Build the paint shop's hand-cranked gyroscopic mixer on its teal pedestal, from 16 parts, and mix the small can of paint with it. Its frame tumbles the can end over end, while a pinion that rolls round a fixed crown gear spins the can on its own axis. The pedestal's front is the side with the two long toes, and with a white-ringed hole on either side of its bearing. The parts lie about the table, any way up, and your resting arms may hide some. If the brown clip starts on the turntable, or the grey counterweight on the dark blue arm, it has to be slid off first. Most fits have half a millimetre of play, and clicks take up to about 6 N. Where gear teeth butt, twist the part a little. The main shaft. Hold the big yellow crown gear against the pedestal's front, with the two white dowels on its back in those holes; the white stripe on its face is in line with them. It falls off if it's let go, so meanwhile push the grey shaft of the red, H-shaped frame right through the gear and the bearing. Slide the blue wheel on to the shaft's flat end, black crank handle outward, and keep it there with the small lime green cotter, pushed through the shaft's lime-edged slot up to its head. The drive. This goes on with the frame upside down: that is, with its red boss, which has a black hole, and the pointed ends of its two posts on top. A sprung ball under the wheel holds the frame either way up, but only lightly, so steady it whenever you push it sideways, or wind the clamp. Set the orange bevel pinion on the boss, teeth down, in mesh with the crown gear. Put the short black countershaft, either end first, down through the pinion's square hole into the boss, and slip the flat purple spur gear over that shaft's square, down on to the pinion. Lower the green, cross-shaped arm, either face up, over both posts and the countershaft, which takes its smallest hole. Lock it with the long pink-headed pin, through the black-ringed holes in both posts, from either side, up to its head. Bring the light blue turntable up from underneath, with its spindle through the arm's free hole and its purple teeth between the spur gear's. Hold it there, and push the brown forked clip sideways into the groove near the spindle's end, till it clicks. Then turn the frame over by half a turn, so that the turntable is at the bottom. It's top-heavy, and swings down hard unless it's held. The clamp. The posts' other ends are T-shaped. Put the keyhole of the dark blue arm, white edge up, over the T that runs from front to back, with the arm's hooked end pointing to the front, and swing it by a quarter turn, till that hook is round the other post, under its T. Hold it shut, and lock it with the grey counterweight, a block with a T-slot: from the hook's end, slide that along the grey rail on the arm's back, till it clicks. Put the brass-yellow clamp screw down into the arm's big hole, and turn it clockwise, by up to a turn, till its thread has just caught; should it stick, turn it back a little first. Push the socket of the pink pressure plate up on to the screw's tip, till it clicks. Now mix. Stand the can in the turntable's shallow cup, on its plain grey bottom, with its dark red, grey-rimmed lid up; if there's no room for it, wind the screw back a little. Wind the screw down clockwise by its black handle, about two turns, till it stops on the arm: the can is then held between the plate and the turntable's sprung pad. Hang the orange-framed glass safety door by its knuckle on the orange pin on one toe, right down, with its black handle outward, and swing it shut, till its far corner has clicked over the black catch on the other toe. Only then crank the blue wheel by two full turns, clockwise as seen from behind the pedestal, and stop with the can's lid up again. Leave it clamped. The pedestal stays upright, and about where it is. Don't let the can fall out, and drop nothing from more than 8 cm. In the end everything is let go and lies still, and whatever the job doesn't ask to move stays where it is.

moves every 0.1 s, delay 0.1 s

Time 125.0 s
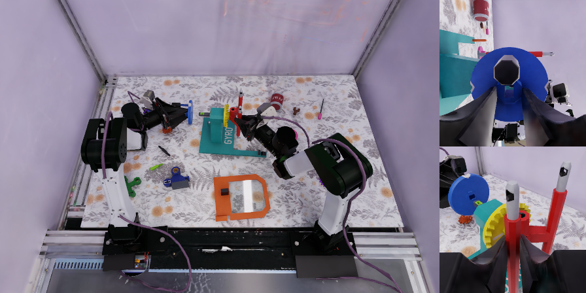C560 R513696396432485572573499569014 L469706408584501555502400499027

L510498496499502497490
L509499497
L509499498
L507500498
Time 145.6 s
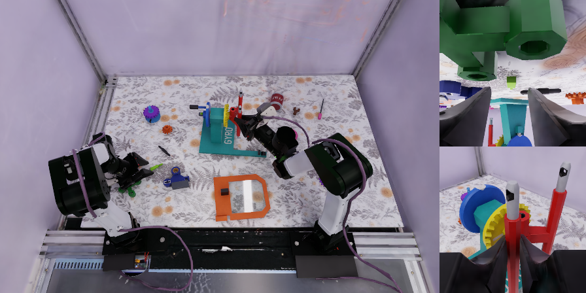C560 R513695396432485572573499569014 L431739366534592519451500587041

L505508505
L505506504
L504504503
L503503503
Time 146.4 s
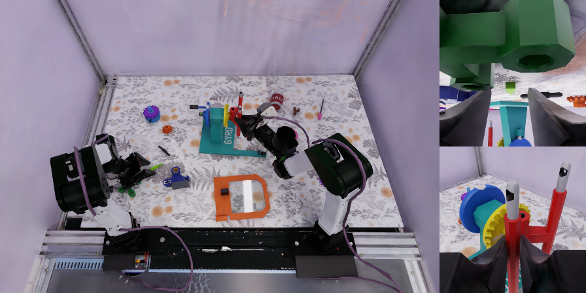C560 R513695396432485572573499569014 L432741367534592520452499588041

hold
hold
hold
hold
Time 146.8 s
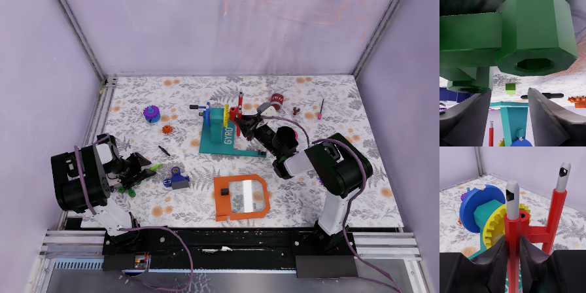C560 R513695396432485572573499569014 L432741367534592520452499588041

L499500499500500500460
L500500499500500500460
L500500499500500500473
L499500500500500500491
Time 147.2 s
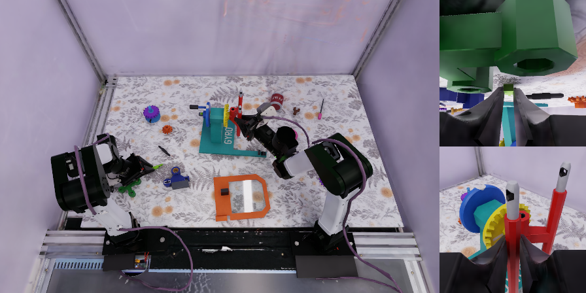C560 R513695396432485572573499569014 L432741367534592520452499588010

L499500500500500500491
L500500500500500500491
L499488500
L499476501
L498465501
L497456504
L497464504503500501491
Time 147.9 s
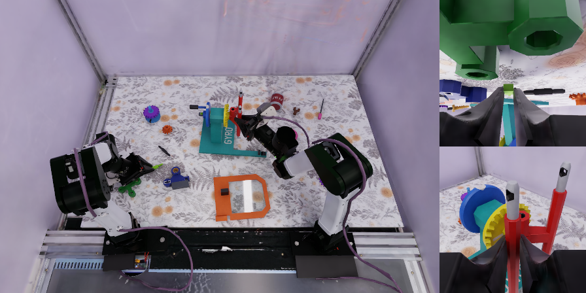C560 R513695396432485572573499569014 L432736367534592519452500588010

L499477501
L500489498
L500492499
L498491502
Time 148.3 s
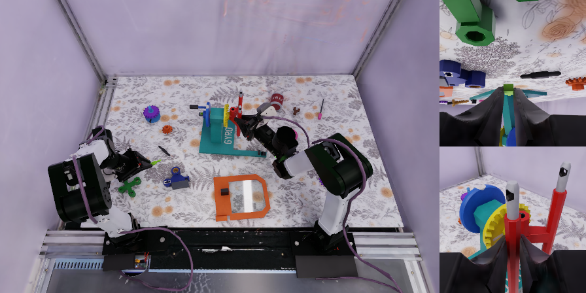C560 R513695396432485572573499569014 L432732367534592519452500588010

L498491503
L498491504
L499492505
L499495503
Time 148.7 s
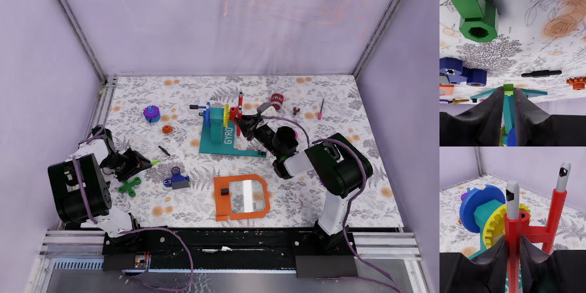C560 R513695396432485572573499569014 L432731367534592520452499588010

L500498501
hold
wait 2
L502495504502504500491
L504490508505507500491
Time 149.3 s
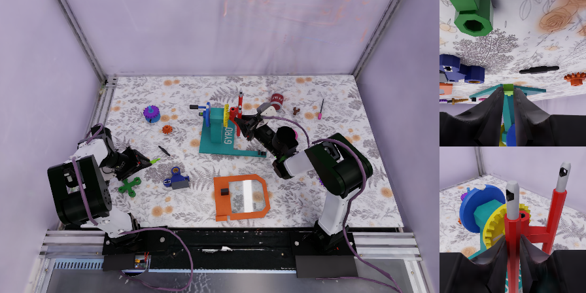C560 R513695396432485572573499569014 L432730367534592520452498588010

L506480515509514499491
L509473519512519499491
L513469520514523498491
L516470518514525498491
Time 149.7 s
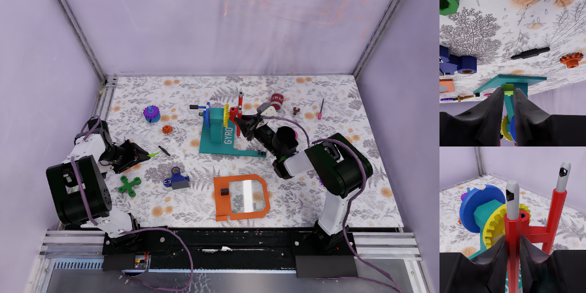C560 R513695396432485572573499569014 L432721374535590528464486592010

L518473514513526498491
L518474513513526498491
L518472512514526499491
L517472512515526499491
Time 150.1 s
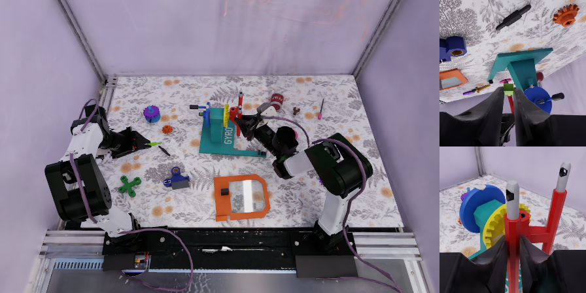C560 R513695396432485572573499569014 L435711379541585532486471595010

L517472511515526499491
L517472511515526499491
L517473510515526499491
L518473509516526499491
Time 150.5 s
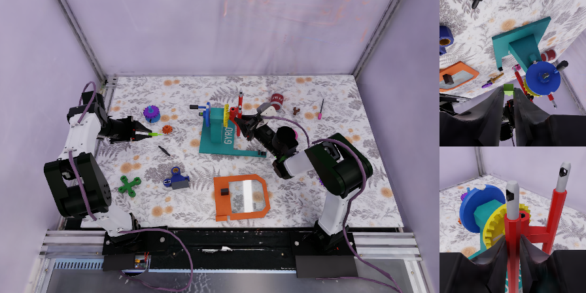C560 R513695396432485572573499569014 L438700383547581536508456589010

L517473508516526500491
L517473507517526500491
L517473507517525500491
L517473506518525500491
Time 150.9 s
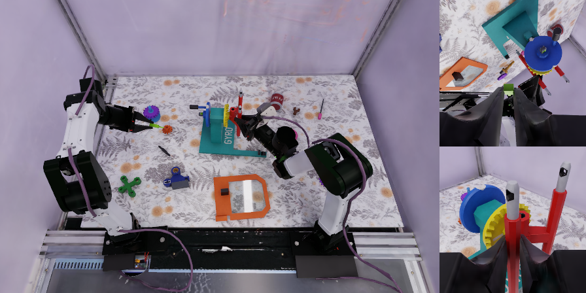C560 R513695396432485572573499569014 L441690385553575539528441576010

L517473505518525500491
L517473505519525500491
L517474505519524500491
L517474504519524500491
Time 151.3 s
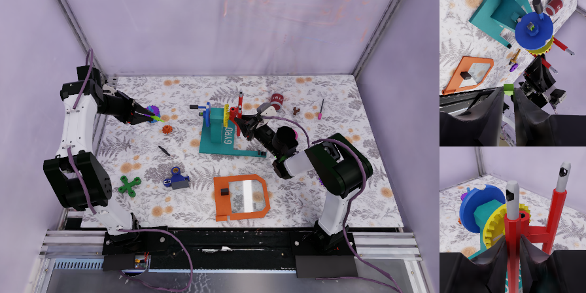C560 R513695396432485572573499569014 L445680386559570541544430556010

L517475504519524501491
L516474503520524501491
L516475502520523501491
L516475502520523500491
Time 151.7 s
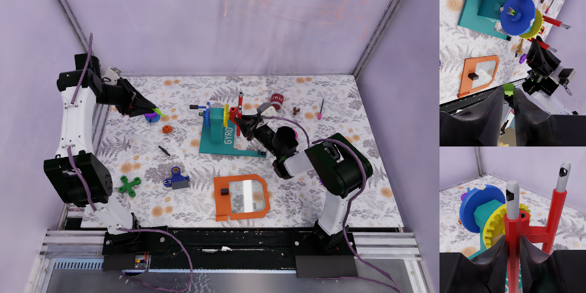C560 R513695396432485572573499569014 L447671387564565541555424534010

L516476502521523500491
L516476502521523500491
L517479501521523500491
L517480501521523501491
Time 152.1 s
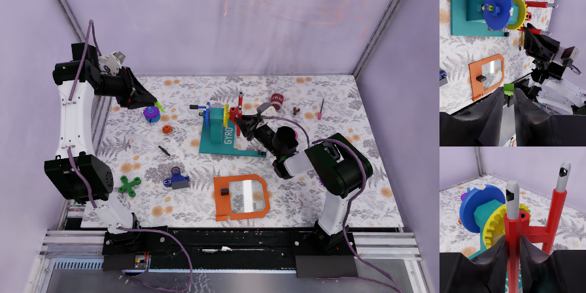C560 R513695396432485572573499569014 L450662386571558541562422503010

L517491505520524501491
L518502509519525502491
L518514513518526502491
L519521515517526502491
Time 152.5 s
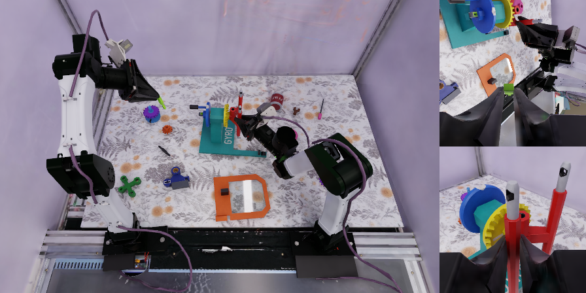C560 R513695396432485572573499569014 L454659387576554536563426476010

L519522517518526502491
L520521517520526502491
L520520517521526501491
L521520516521526500491
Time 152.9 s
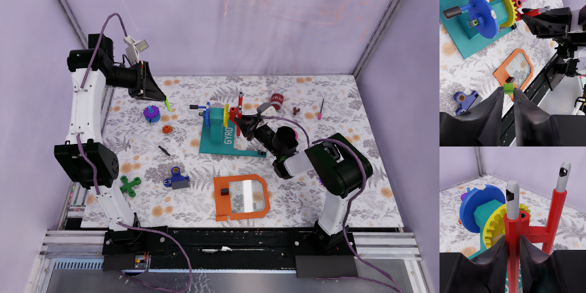C560 R513695396432485572573499569014 L458666391580553526559435451010

L522521517521526499491
L523522517521526498491
L524522516521526497491
L525522515521526497491
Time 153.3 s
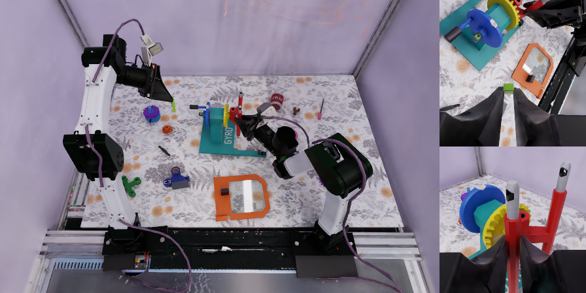C560 R513695396432485572573499569014 L462672395584552517547448429010

L526522515521525496491
L527522514521525495491
L529523513521524494491
L529523513521524493491
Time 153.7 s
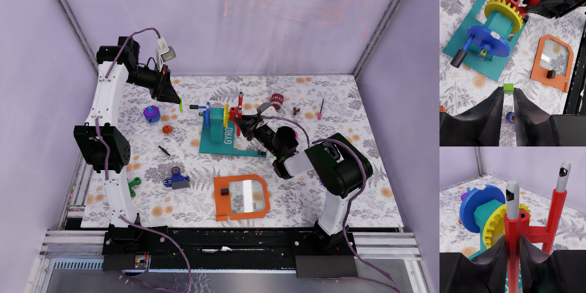C560 R513695396432485572573499569014 L468679399586550507529464411010

L530523512521524493491
L529521512520522492491
L524517509515518493491
L522515506512515492491
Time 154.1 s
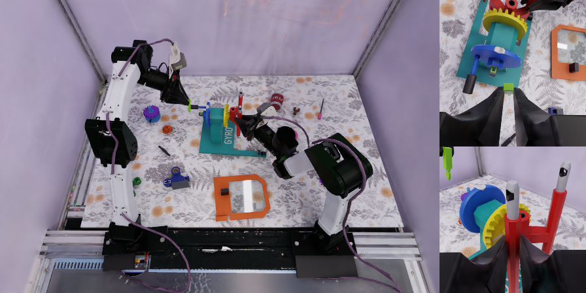C560 R513695396432485572573499569014 L474685402588548499509481402010

L520512506511513492491
L519511504509511492491
L519511503507510493491
L518511503505509493491
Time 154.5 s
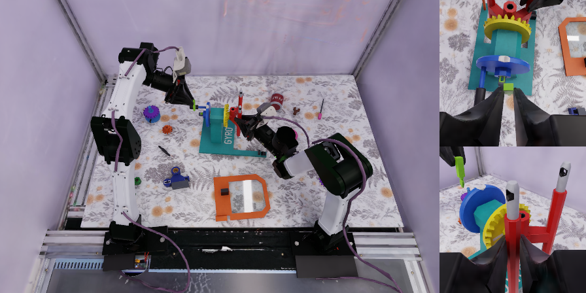C560 R513695396432485572573499569014 L476687404589546496500492400010

L515510503503507494491
L515511503502507494491
L515510502502507494491
L516510501502507493491
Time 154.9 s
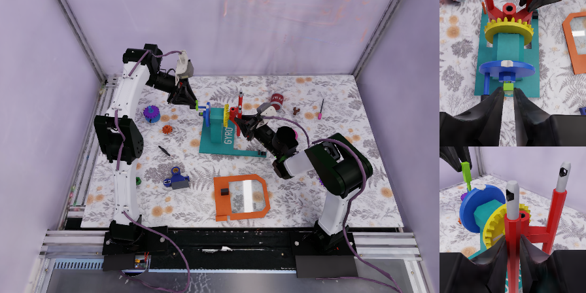C560 R513695396432485572573499569014 L478689405589545493493499400010

L515509500501506494491
L512507499499504494491
L510506499497503495491
L510507499496502495491
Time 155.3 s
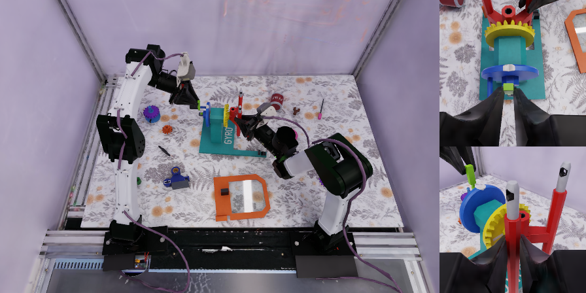C560 R513695396432485572573499569014 L480690405589545492490503401010

L509507499496502495491
L509507499496502495491
L508507499496501496491
L506506499497501497491
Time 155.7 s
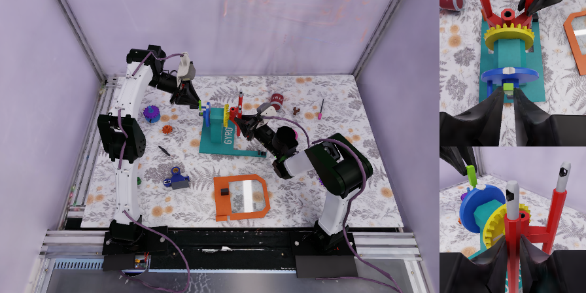C560 R513695396432485572573499569014 L481691405590542490488501401010

L503502499
hold
hold
hold
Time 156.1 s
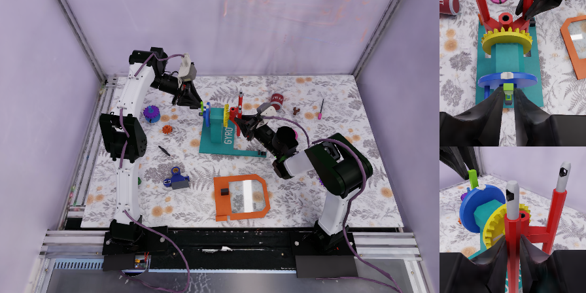C560 R513695396432485572573499569014 L482691405591540489488500401010

L499502501
L499502500
hold
hold
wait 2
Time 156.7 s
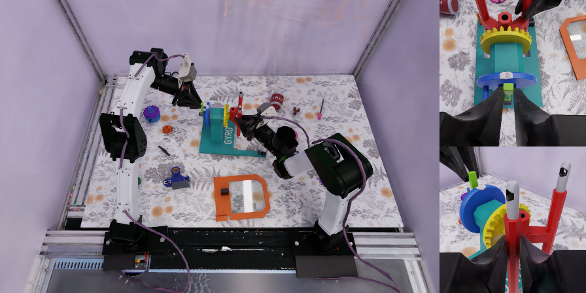C560 R513695396432485572573499569014 L482692405591540488488499401010

hold
L499500501
L498500501
L497501501500499500491
L496501502
L496501503
L495501502500498500491
L496501502
L496501502
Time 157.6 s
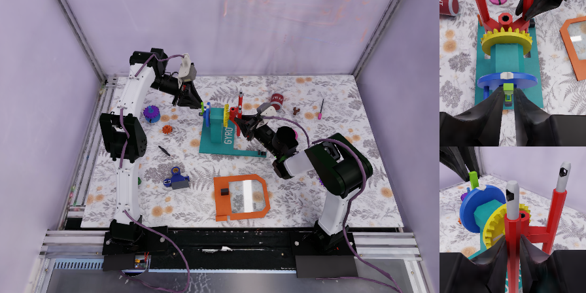C560 R513695396432485572573499569014 L483692405592537488488499401010

L495501501
L495501501501499503491
L495501501501499503491
L495501501501499504491
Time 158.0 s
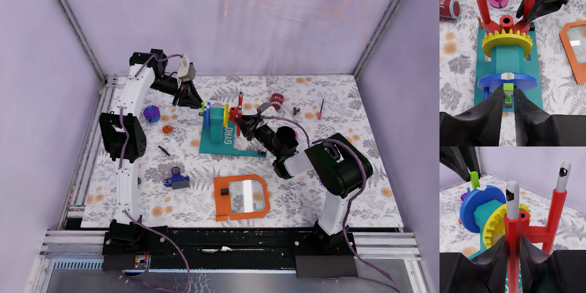C560 R513695396432485572573499569014 L483692405592537488488498401010

L495501501501499503491
L495501501501499503491
L495502501501499503491
L496501501501499503491
L496502501
L497501501
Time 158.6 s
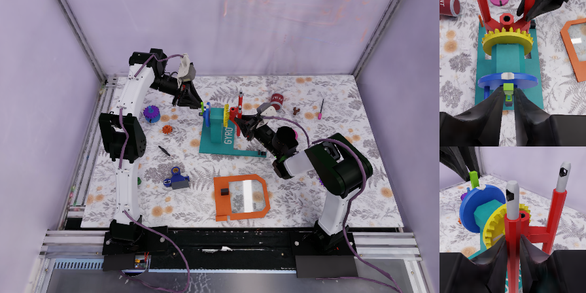C560 R513695396432485572573499569014 L482692405592538489489499401010

L498501500
L498501500
hold
L503494499500501497491
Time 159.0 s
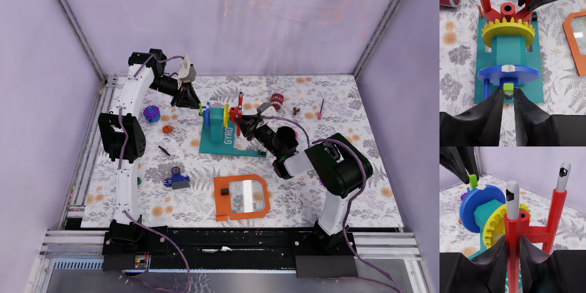C560 R513695396432485572573499569014 L480694405590543490490498401010

L505493499500501496491
L505493499500501496491
L505493500501501496491
L505493500501501496491
L505493500501501496491
L505493500501501497491
L504495500
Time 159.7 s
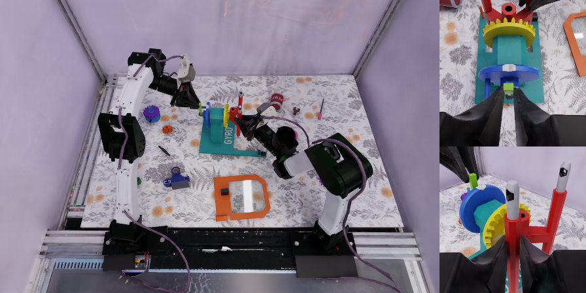C560 R513695396432485572573499569014 L481693406591541490490499401010

L503498499
L502502499
L501504499
L500504499
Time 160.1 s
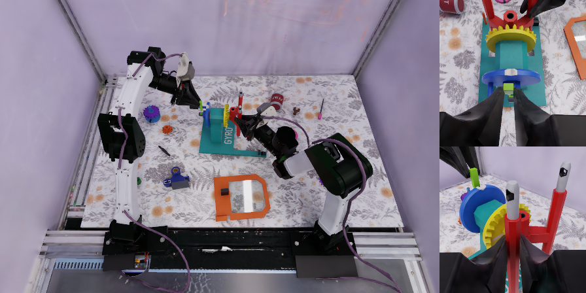C560 R513695396432485572573499569014 L481691406591540491490501401010

L499504499
L500504499
L500504500
L500504500
L500504500
L500504500
L500504500
L500504500
L500504500
L500504500
L500503500
